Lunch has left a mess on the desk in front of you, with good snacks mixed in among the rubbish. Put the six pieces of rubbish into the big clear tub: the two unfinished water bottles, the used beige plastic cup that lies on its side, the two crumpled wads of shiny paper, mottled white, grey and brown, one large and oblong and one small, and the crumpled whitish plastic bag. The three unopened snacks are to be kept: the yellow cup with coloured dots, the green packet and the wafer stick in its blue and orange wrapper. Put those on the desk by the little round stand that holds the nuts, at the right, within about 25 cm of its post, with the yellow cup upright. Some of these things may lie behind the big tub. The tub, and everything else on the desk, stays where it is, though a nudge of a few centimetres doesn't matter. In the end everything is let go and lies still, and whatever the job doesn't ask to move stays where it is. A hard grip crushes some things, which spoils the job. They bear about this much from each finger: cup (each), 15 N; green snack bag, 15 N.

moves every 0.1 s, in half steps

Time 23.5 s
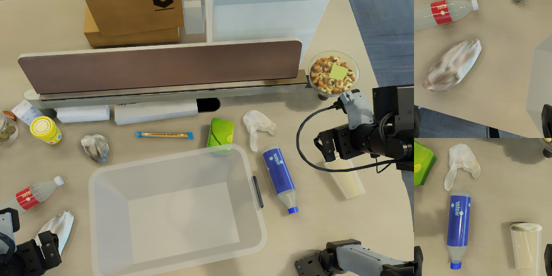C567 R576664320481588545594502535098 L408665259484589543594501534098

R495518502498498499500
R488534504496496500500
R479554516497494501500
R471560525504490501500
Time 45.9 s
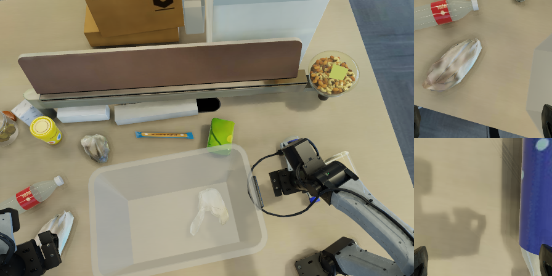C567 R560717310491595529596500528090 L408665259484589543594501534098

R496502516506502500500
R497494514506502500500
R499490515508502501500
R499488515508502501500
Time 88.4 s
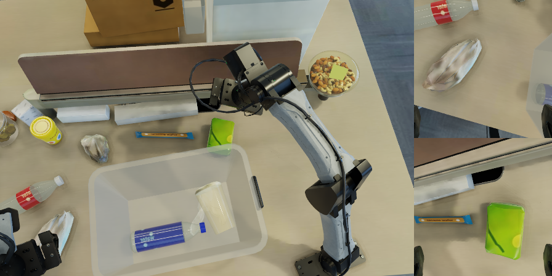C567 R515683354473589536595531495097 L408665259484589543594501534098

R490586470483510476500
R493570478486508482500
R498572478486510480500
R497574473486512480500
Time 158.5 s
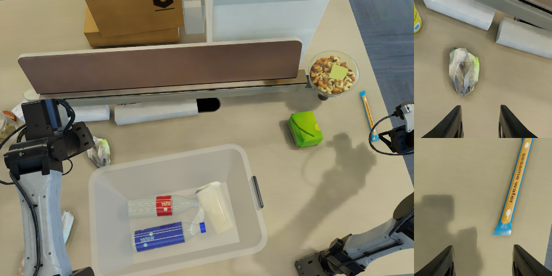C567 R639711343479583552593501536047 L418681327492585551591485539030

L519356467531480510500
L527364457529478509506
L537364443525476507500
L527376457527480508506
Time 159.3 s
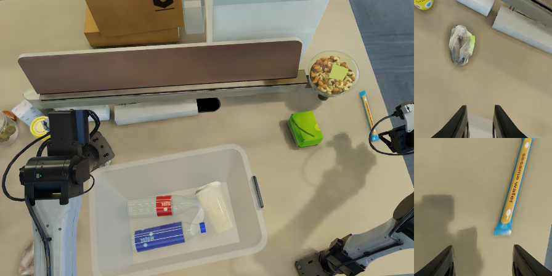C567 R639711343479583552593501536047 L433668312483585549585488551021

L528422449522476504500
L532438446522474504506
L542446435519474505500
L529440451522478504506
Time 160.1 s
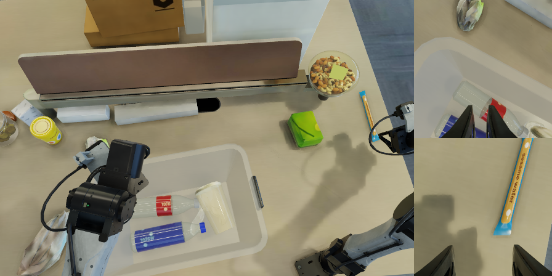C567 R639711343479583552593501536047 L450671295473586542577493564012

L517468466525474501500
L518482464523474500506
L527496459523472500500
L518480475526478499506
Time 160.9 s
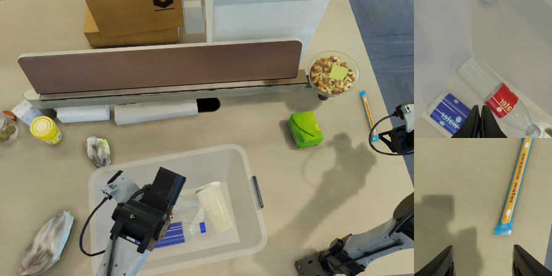C567 R639711343479583552593501536047 L457689285463586534564497577003

L491502514524482499500
L486508527527484497506
L481526527522484498500
L483506523520488499506
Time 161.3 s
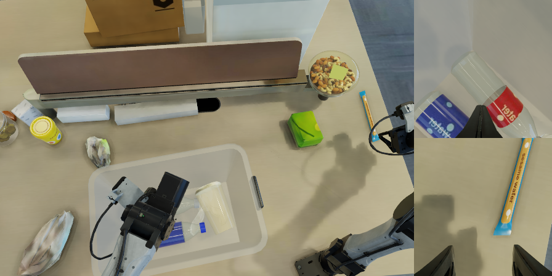C567 R639711343479583552593501536047 L457699285461586534559495581000

L480510524520490499500
L482522530520492499500
L482532525517492500500
L484516526516492502500
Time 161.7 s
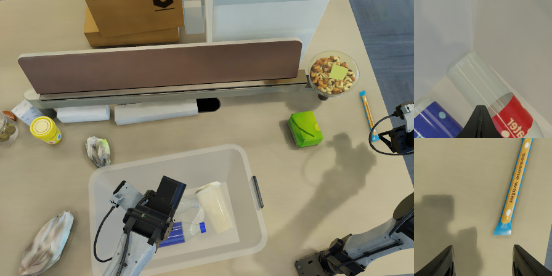C567 R639711343479583552593501536047 L455707286461585535557493582000

L490510526516494502500
L491506529517494500500
L491504529517494500500
L491498529516494502500
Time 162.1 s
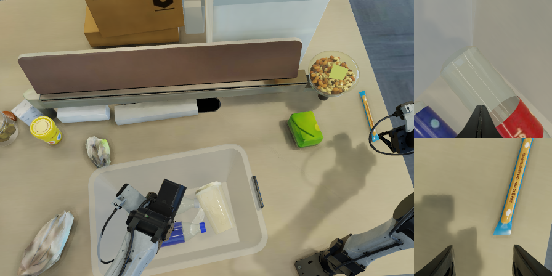C567 R639711343479583552593501536047 L455715287461585535556492582000

L492492527516496502500
L493488529517496500500
L493484529517496500500
L493484529517496500500
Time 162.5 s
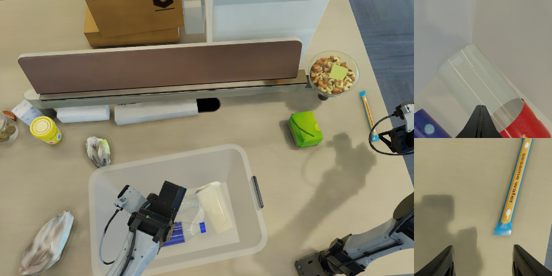C567 R639711343479583552593501536047 L455719287461585535556491582000

L493486529516496502500
L493484529515496501500
L493478529515496501500
L493472529516496502500
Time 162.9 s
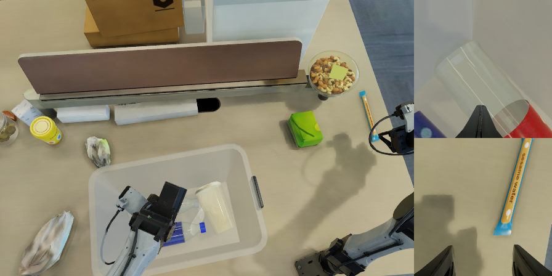C567 R639711343479583552593501536047 L455721287461585535556492582000

L493468529517496500500
L493468529517496500500
L493466529517496500500
L495466530517496500500
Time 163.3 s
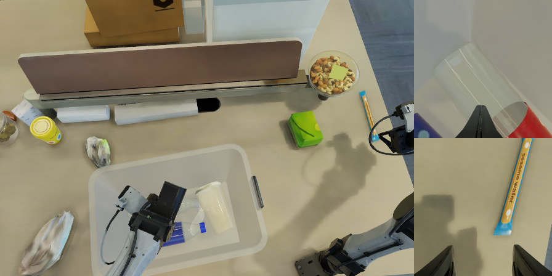C567 R639711343479583552593501536047 L454721287461585536555490583000

L495468524515496501500
L498470521513498501500
L501472520511498500500
L502476516509498499500
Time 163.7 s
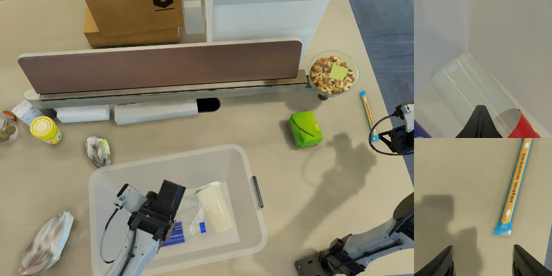C567 R639711343479583552593501536047 L454719289460583538555488583000

L503482510507500498500
L501490503
L502494501
hold
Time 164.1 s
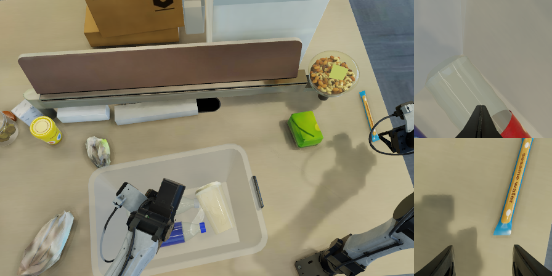C567 R639711343479583552593501536047 L454717290460582540554486583000

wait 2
L501480503503500499500
L502460505505500498500
L500424506508500497500
L497398503508502497500
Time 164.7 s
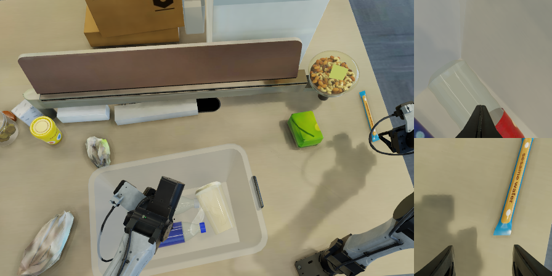C567 R639711343479583552593501536047 L454712291460582542554484582000

L491380501507506498500
L487372499506510500500
L483372504507518505500
L480374512506522507500
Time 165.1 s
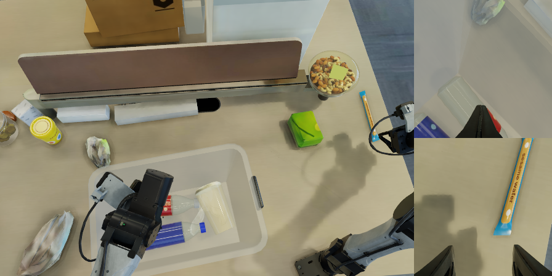C567 R639711343479583552593501536047 L451687291462579549556478580000

L470382523503528508500
L462392533503534510500
L448414546498540510500
L443434560496546511500
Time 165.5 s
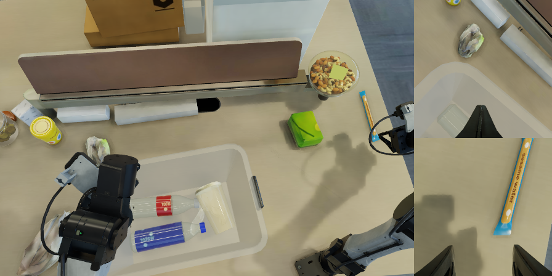C567 R639711343479583552593501536047 L440665297464572559565473571000

L446470567489546511540
L459504574486544509540
L468522578485544507540
L486524559488536504540
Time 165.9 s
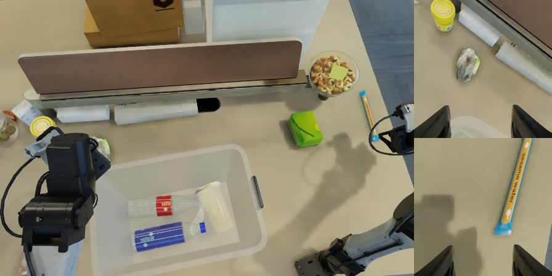C567 R639711343479583552593501536047 L429660307469571563575478562059

L484522558490534503540
L478522564493534502529
L462528576493534502514
L477536560491528501505
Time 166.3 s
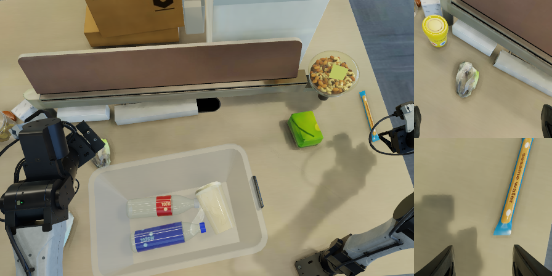C567 R639711343479583552593501536047 L421659315473570566582480555097

L481542561489530500500
L478542564491532501500
L464546572491532501500
L477550555489528500500
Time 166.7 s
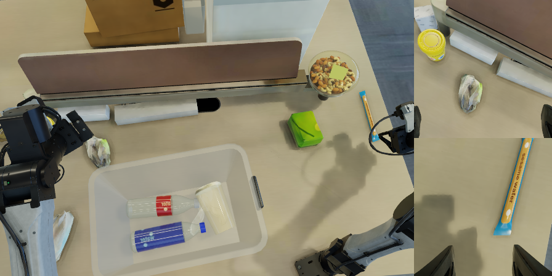C567 R639711343479583552593501536047 L413662324477571567586483548097

L482562553487530499500
L483570551485534499500
L472582556484536498500
L484576541484530496500
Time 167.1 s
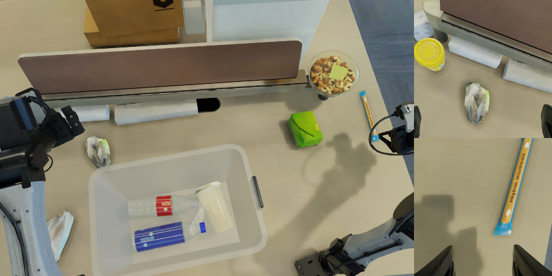C567 R639711343479583552593501536047 L406668331482573566591487539097

L497588529484530498500
L510594519484534498500
L508610514479536498500
L507606505478528496500
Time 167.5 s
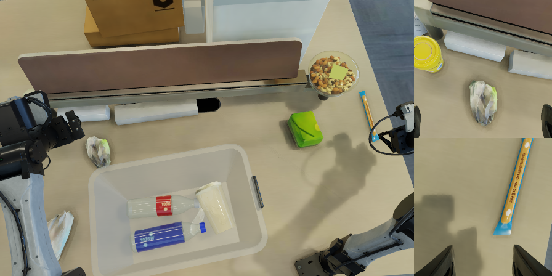C567 R639711343479583552593501536047 L404677333488576563595491529097

L512612502480528497500
L520624497478528496500
L525634484475530497500
L523594485482524495500
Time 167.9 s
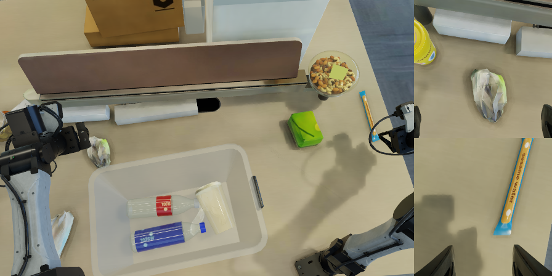C567 R639711343479583552593501536047 L404693332492582556598495521097

L527580480486524497500
L529574479490524498500
L532586472486524497500
L531568475488522498500
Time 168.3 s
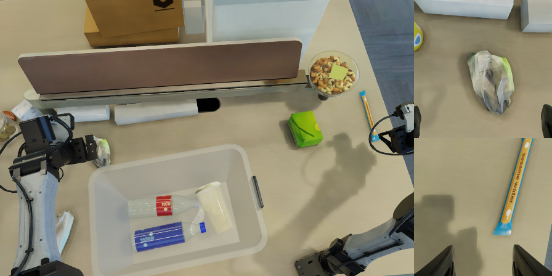C567 R639711343479583552593501536047 L405705330495586551599498514097

L529552485493518497500
L528542494497516497500
L529542496497514497500
L530540494495514496500
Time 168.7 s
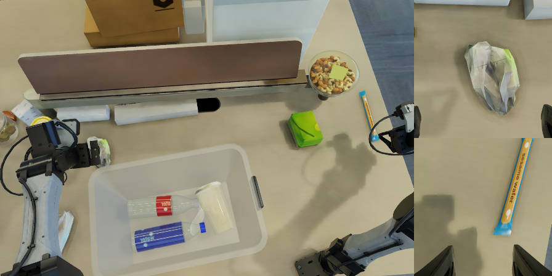C567 R639711343479583552593501536047 L406711329495586550599499510097

L528538494496512494500
L527538496496512494500
L528540494494512493500
L530540494494512493500
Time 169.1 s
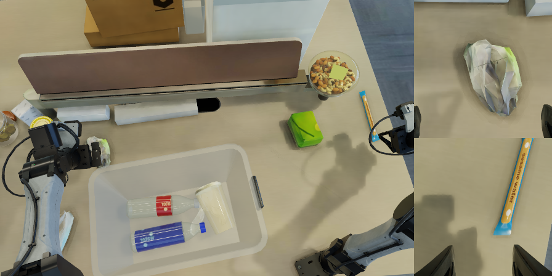C567 R639711343479583552593501536047 L406713329495586550600500509097

L530544494494512493500
L532546495494512493500
L530542494492512493500
L531538492492510493500
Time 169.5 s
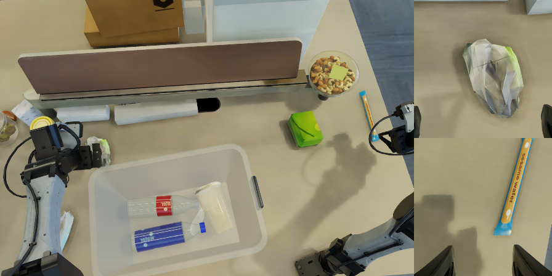C567 R639711343479583552593501536047 L406714329495586551600501508097

L530536494492510493500
L530536494492510493500
L530536494492510493500
L530536494492510493500
L528534494492508493500
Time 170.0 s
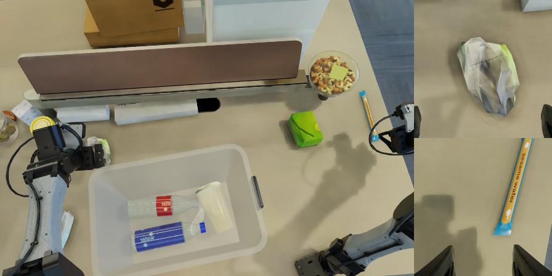C567 R639711343479583552593501536048 L408716329497586550600500505097

L519528495494506493500
L508524497496502494500
L503518497
L501510498
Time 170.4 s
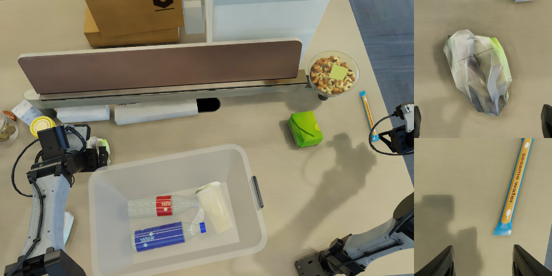C567 R639711343479583552593501536048 L410719329500588548600498503097

hold
L497498501
L496498500
L497498501
hold
L500510500501496503500
L501520498501494503500
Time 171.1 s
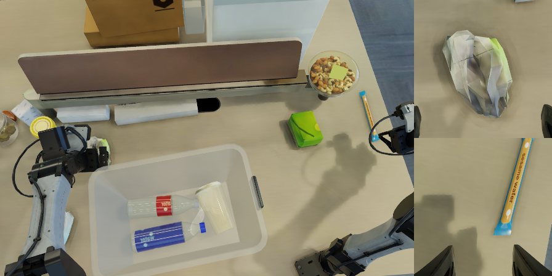C567 R639711343479583552593501536048 L410720329500587549600498503097

L500528511503492503500
L496526528507492505500
L496528533507494505500
L495536524500494504500
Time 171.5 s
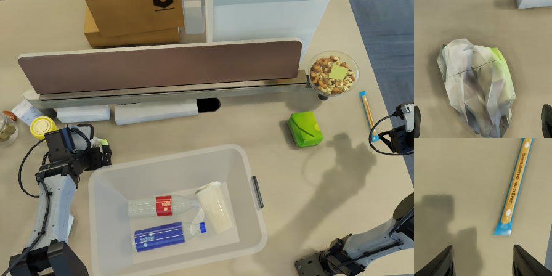C567 R639711343479583552593501536048 L410724332499585552600498505097

L495538524
L494534526
L493524529
L492508533505496504500
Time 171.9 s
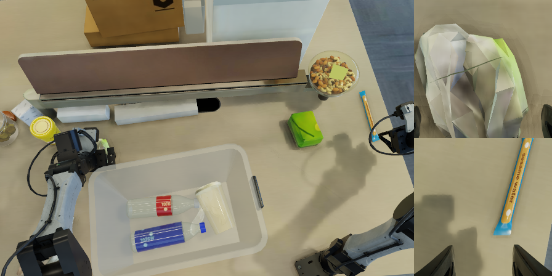C567 R639711343479583552593501536048 L410735334500587549600497505097

L489494534507498505500
L491488535509498505500
L492488531509498505500
L493490529507498505500
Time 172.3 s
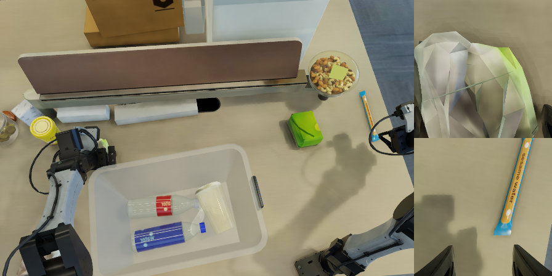C567 R639711343479583552593501536048 L410737336500587549600497506097

L493492529507498505500
L493494529507498505500
L493494523504496506500
L495492518502496505500
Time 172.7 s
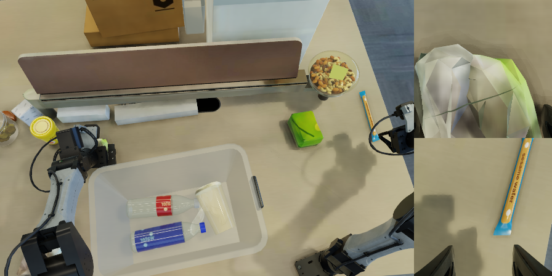C567 R639711343479583552593501536048 L409737338499586551600498506097

L497492514
L497492514
L497492514
L497492514
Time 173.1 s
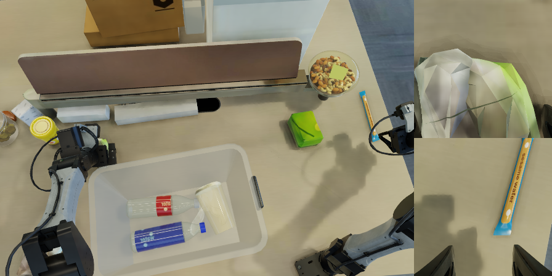C567 R639711343479583552593501536048 L409737339498586551600499506097

L496492509
L496492505
L497492503
L497492503
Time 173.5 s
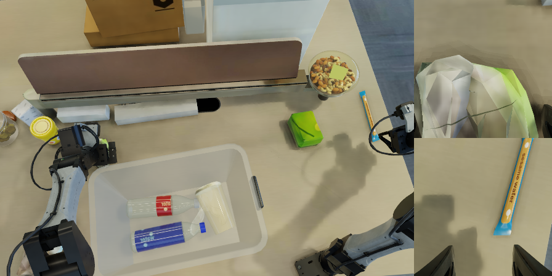C567 R639711343479583552593501536048 L409737340497586551600499507097

L499494502
hold
hold
L500498500500502500495
L500498500502502501495
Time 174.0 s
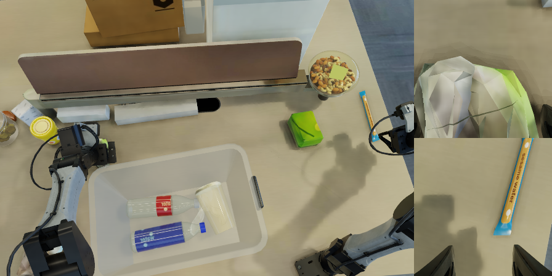C567 R639711343479583552593501536048 L409737340497586551600500507095

L500498500502502501494
L500498500502502501494
L500498500500500500494
L500498500500500500494
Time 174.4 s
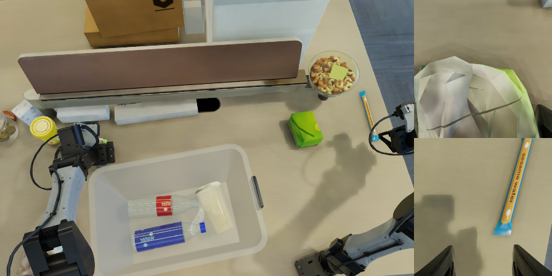C567 R639711343479583552593501536048 L409737340497586551600500507086

L500498500502500501494
L500498500503500499494
L501500498500500500494
L502502494498500499494
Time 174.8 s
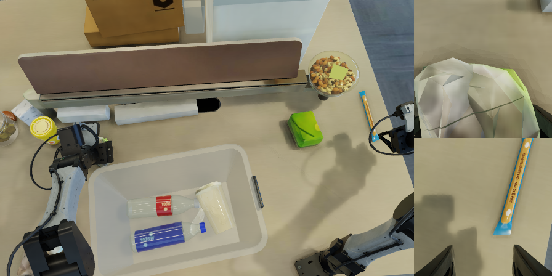C567 R639711343479583552593501536048 L409736341496585552600500507078

L500502494498500499494
L500502494498500499494
L502502494498500499494
L500502496498500499494
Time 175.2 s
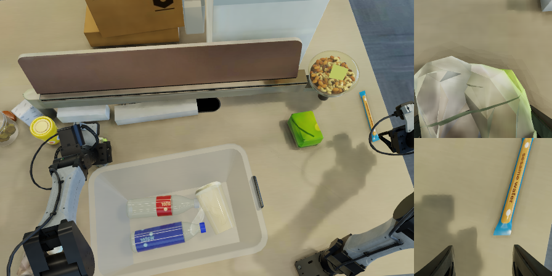C567 R639711343479583552593501536048 L409736340496585552600500507069

L500502496498500499494
L500500496498500499494
L499500497500500500494
L499500497500500500494
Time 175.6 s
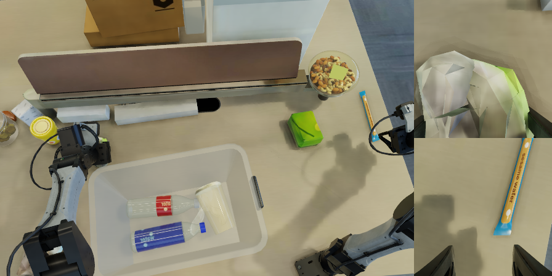C567 R639711343479583552593501536048 L409736340496585552600500507063

L499502497500500500494
L501502498500500500494
L499498502500500500494
L499496502500500500494
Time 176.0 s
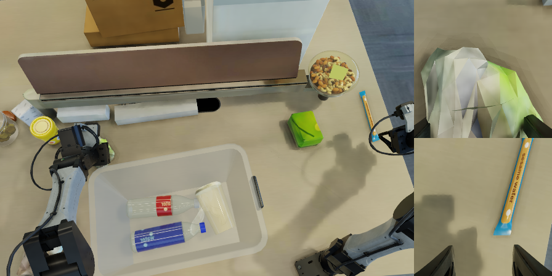C567 R639711343479583552593501536048 L409737340497586551600500507055

L499496502502500501494
L499496502502500501494
L499496502500500500494
L499496502500500500494
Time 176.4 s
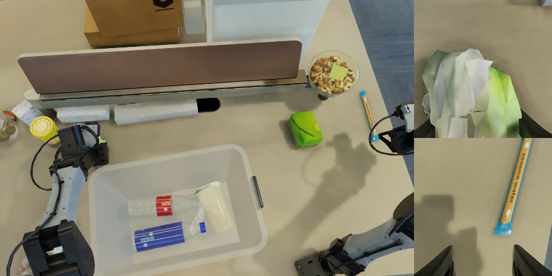C567 R639711343479583552593501536048 L409737340497586552600499507047

L499496502502500501494
L499498502500500500494
L499498502500500500495
L499498502500500500495
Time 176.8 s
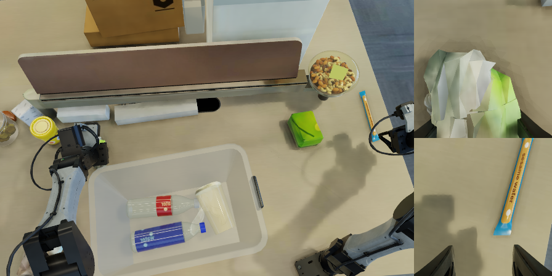C567 R639711343479583552593501536048 L409737340497586552600499507046

L499498502500500500507
hold
hold
hold
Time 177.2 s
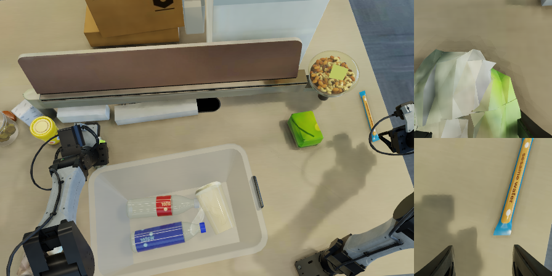C567 R639711343479583552593501536048 L409737340497586551600499507046

hold
L499498504
hold
L499498504
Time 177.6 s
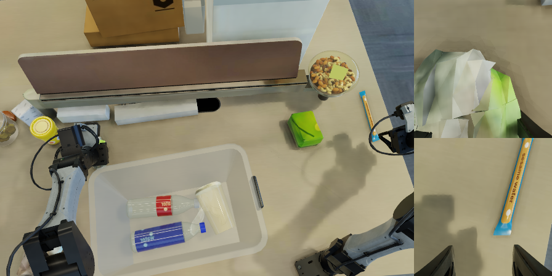C567 R639711343479583552593501536048 L409736340497586551600499507046

L499498504
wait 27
L499488502502500501500
L499474504504500501500
L498448506508500501500
L498426506510500502500
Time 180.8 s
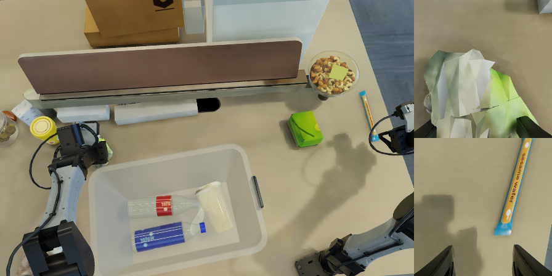C567 R639711343479583552593501536048 L409735340497586552600500507046

L497400501510500502500
L498372499513500501500
L498378506516500502500
L496398509518500503500
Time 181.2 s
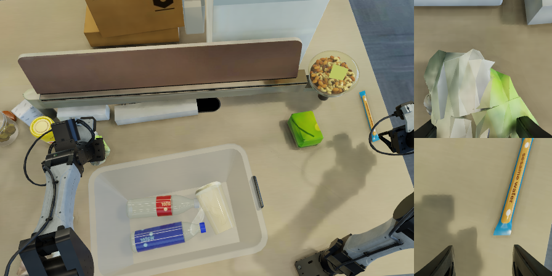C567 R639711343479583552593501536048 L409726340497585552600500507046

L499430504513500501500
L499454497506500500500
L499456497506500500500
L500456500508500501500
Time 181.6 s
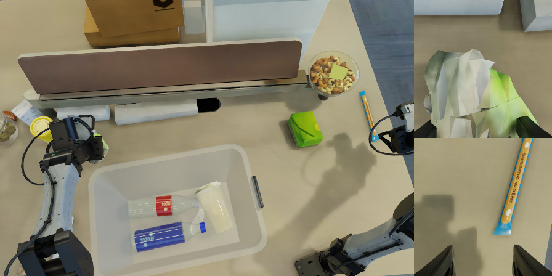C567 R639711343479583552593501536048 L409724340496585553600500507046

L500456500508500501500
L500464500506500500500
L501482498
hold
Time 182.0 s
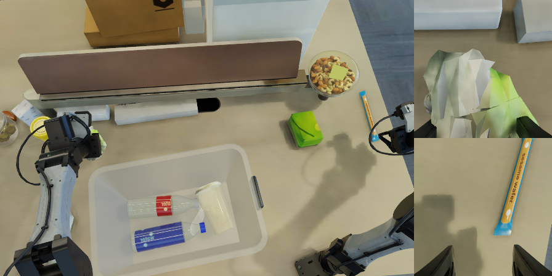C567 R639711343479583552593501536048 L409718341496582556600500507046

L499508497
L498508499
L498508499
L500508500
